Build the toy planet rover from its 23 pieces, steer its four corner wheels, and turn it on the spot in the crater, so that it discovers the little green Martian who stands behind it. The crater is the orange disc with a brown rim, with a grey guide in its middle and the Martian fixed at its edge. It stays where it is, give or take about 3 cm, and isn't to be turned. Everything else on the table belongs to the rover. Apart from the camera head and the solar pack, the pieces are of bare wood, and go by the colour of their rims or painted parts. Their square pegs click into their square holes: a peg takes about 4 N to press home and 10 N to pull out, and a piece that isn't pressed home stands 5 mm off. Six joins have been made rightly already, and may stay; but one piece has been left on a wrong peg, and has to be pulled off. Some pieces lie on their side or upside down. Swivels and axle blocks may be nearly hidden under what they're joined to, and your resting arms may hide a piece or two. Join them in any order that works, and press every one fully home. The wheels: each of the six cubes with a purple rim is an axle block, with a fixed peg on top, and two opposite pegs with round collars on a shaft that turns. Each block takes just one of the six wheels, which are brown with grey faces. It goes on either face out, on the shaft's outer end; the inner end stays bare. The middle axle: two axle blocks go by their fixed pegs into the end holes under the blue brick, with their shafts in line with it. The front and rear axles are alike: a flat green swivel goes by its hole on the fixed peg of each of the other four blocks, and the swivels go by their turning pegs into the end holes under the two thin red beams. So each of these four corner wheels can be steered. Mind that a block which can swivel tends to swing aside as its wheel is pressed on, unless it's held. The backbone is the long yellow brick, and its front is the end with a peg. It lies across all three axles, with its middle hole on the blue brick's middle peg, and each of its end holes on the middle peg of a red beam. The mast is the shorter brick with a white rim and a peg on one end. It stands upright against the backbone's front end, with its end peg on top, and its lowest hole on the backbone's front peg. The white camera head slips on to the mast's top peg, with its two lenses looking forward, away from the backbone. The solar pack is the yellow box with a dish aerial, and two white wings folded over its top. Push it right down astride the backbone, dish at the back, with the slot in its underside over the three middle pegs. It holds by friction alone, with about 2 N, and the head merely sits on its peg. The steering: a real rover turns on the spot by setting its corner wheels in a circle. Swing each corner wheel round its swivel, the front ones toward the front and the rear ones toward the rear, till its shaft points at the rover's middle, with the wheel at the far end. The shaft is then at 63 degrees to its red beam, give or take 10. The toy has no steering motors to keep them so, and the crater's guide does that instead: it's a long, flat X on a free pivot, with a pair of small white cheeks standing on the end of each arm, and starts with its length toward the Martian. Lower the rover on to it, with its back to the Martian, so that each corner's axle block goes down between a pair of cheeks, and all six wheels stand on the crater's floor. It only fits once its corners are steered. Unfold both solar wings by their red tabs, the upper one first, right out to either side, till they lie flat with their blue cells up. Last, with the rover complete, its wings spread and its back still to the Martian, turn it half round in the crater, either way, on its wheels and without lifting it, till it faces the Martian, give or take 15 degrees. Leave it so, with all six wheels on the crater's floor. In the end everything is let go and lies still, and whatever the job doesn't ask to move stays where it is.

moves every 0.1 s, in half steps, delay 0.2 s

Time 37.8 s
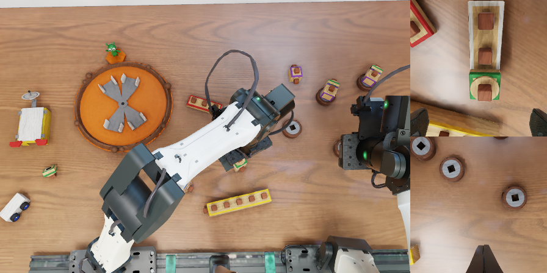C571 R567669301499591541600499505000 L512698305498600498586503551075

L507520498
L508534496500500497500
L507544495500498497500
L503552492
L500556490
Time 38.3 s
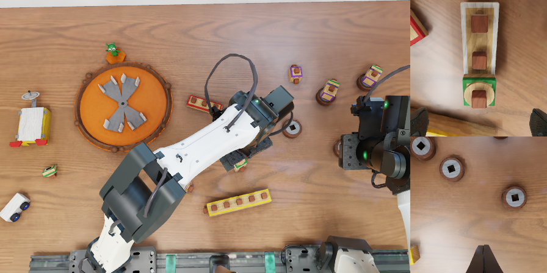C571 R567669301499591541600499505000 L513702306501600501586499551075

L500550490
L499548492495502503500
L499540492495502503500
L497534490493502505500
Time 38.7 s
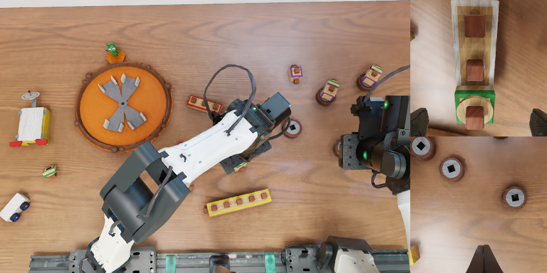C571 R567669301499591541600499505000 L514706306503600502586497552075

L497530490493502505500
L497528490493502505500
L496530492493502505500
L496530492493502505500
L496526492493500505500
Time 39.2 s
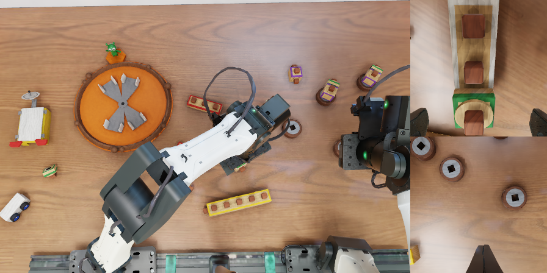C571 R567669301499591541600499505000 L514707306503600502586497552075

L498518493495500503500
L501508496
hold
hold
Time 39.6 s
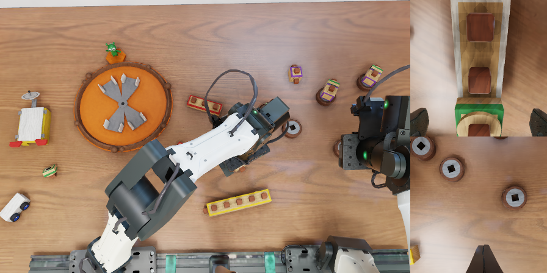C571 R567669301499591541600499505000 L513711305500600500586500552075

hold
hold
L502502497
L502502497
L502502497
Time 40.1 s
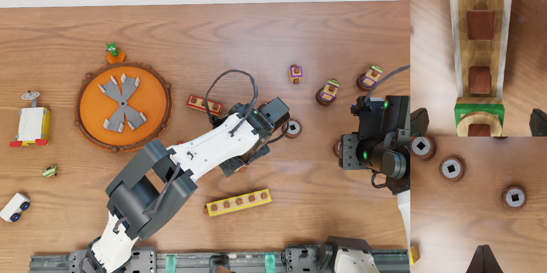C571 R567669301499591541600499505000 L513711305500600500586500551075

hold
hold
L499502502500500500460
L499502502500500500460
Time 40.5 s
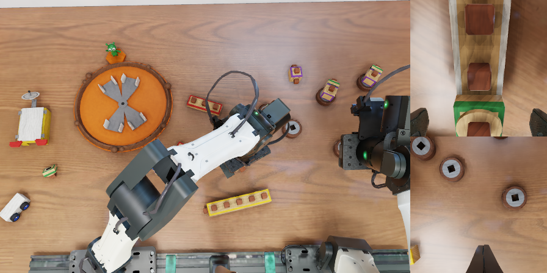C571 R567669301499591541600499505000 L514711304500600499586500551075

L500500500500500500460
L500500500500500500465
L499500502500500500471
L499500502500500500471
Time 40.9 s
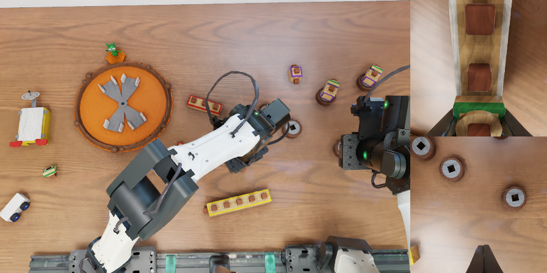C571 R567669301499591541600499505000 L514711304500600499586500551030

L500500500500500500471
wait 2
L500488500
L499476502
L506450505501498496490
L514424511502498491490
L550398540506490467490
L580380563509482446490
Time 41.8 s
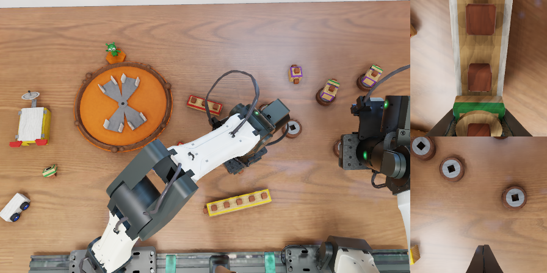C571 R567669301499591541600499505000 L513709303498600496586504551030

L596362589510474423490
L606348604509472408490
R491500521507486501514 L599328604509478402490
R482502542515470504509 L587312597506484403490
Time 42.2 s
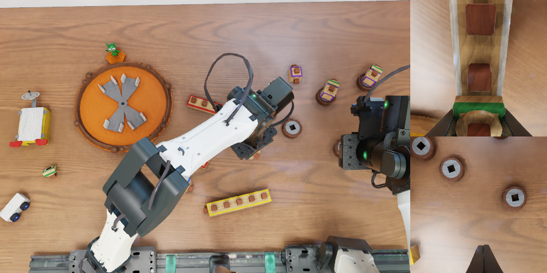C571 R567669301499591541600499505000 L525698315528596502576477560030

R466500572530446504513 L571316587509494402490
R449504584537426501507 L558322584511500402490
R438508581542412495513 L531350568512510407490
R434514570545404492509 L507382549511518415490
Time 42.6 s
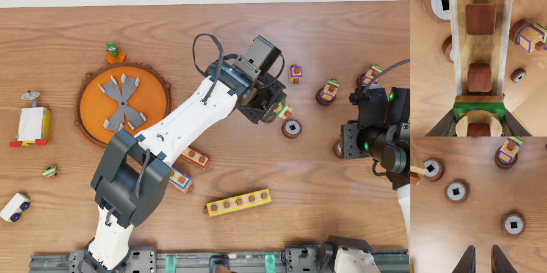C571 R566666313490582557597496523017 L539679336570570513549439563030

R434508560550404486512 L478414521511528425490
R435502550556404481508 L461428505515534433490
R436498539561408477512 L454446484511536450490
R439498528564410474508 L456462472507534465490
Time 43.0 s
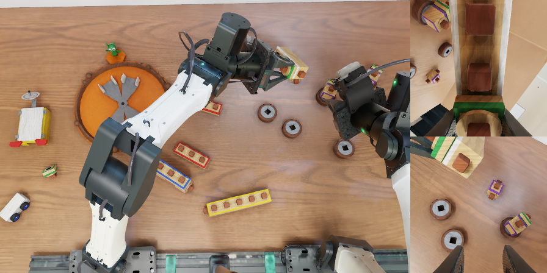C571 R560664329468564570578475558033 L538665348595529515519414547030

R442498515566414471512 L474478472501526480490
R444498507570418469508 L487486477497518490490
R448498495572424467510 L494490485498510496490
R451502484570428469507 L495492493500506497490
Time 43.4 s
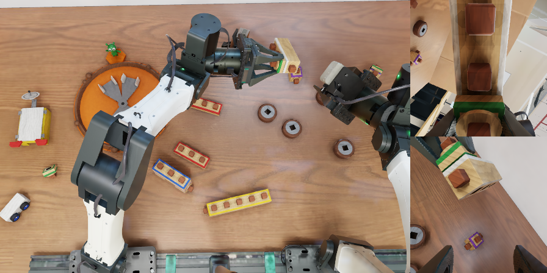C571 R555659338448542574545439565048 L534661345599515504511410543030

R459508478561440474500 L494492498
R464512474550450479500 L494490498
R473518473527466488500 L494490501
R480520477512478494500 L496492502
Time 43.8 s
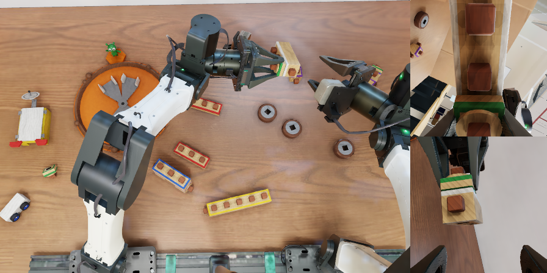C571 R551656340432524569515413546055 L534661344599514502512411543030

R485522480503486500500 L496492502
R490522484499492502500 L499492502
R493524487496494502500 L500494500
R492524488496494502500 L500494500
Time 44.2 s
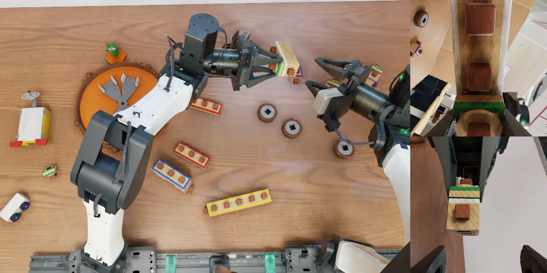C571 R549655338428522566509409540055 L533661344599514502512411543030

R495518491496496502500 L502494501
R497512495 L500494500
R497506498 L500494500
L500494500
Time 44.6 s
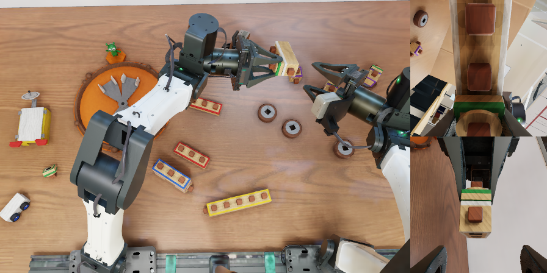C571 R548658337426523564509410542055 L533661344599513502511411543030

L500494500
L500494500
L500494500
L500494500
L500494500
L500494500
L500494500
L500494500
L500494500
L502494501
L500496500
L500496500
L500496500
L500496500
L500496500
R495504509502500501500 L500496500
R489510517 L500496500
R476520527499498504500 L500496500
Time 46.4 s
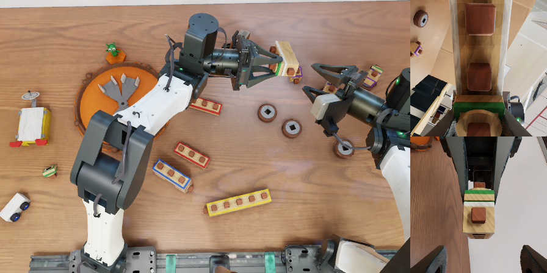C571 R548658337426522564509409541055 L533661344599513502511411543030

R465524534498498506500 L500496500
R460524535495500506500 L500496500
R460522535492502504500 L500496500
R468516528493504502500 L500496500
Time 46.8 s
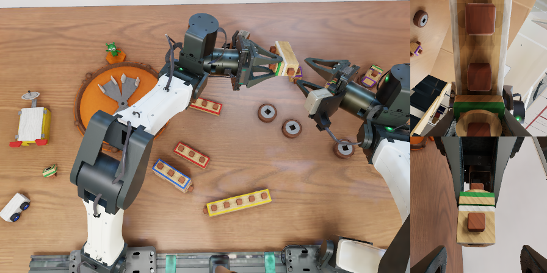C571 R544661343424518563510408539055 L533661344599513502511411543030

R476506527496504502500 L500496500
R487496520 L500496500
R493490515
R497486513
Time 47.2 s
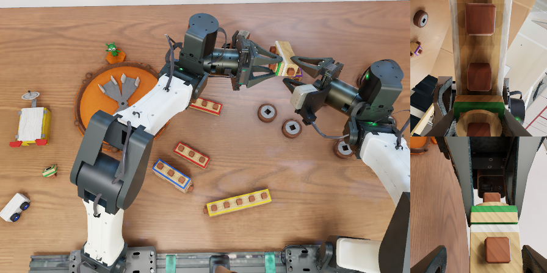C571 R539665345424520562511410543055 L533661344599513502511411543030

R497484510
R497484510
R497484510
R497484510
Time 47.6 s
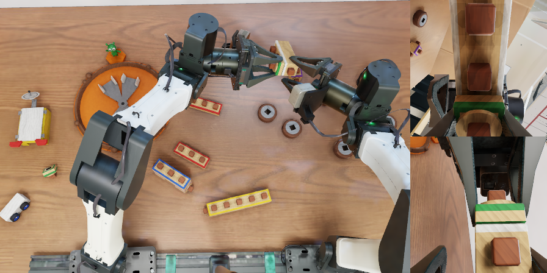C571 R539665346425520563512411544055 L533660344599513502511410543030

R498486509
R499492504
R500496503
hold
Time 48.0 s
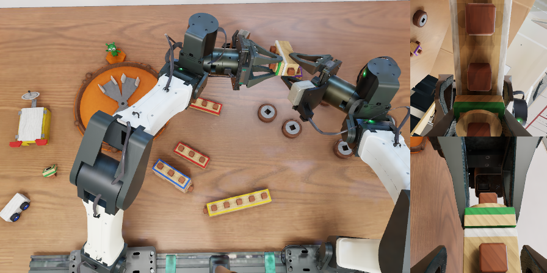C571 R539663347425520563512410542055 L533660344599513502511410543030

hold
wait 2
R500500500500500500460
R500500500500500500460
R500500500500500500466
